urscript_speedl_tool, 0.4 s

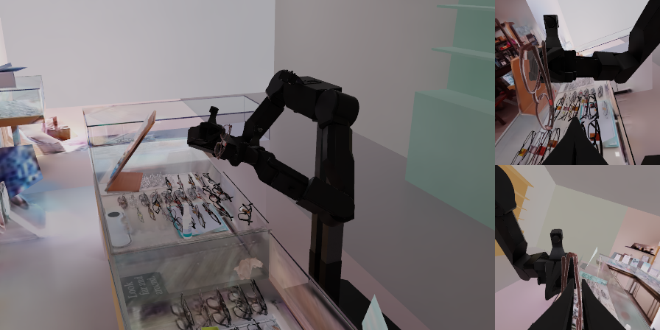R -94 524 1801, 54 -32 -78, -83 -34 -44, 8. L -31 578 1753, -49 7 87, 83 34 44, 0. Base. Camera 1010, 0 34 94, 100 0 0

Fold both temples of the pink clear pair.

speedl(in_tool([-0.032, 0.028, -0.125, -0.36, -0.55, 0.06]), a=5) # right
rq_move(255) # right
speedl(in_tool([-0.018, -0.008, -0.122, 0.55, -0.29, -0.34]), a=5) # left
rq_move(255) # left
set_base([0.000, 0.000, 0.000])
